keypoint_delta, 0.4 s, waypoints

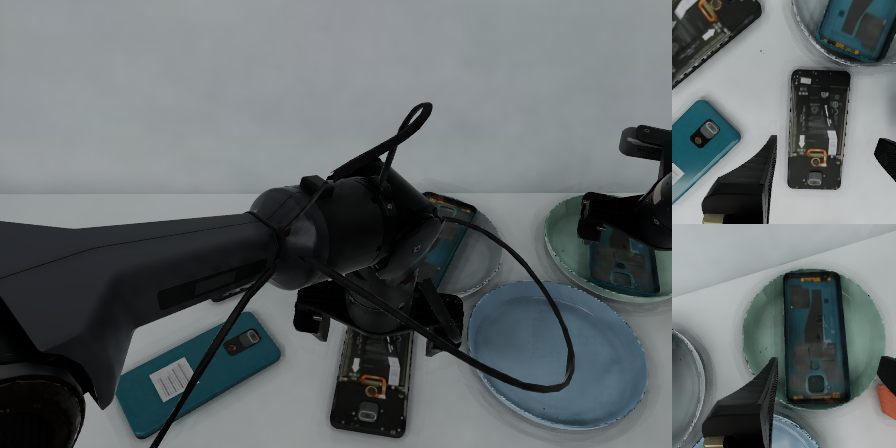R 345 461 454, 16 87 46, 95 -1 -31, 98. L 41 468 333, 4 97 25, 99 0 -17, 99. Camera 524, 0 69 72, 100 0 0

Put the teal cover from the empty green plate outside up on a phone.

R501500501495500503504500501 L502504500504500499495500502
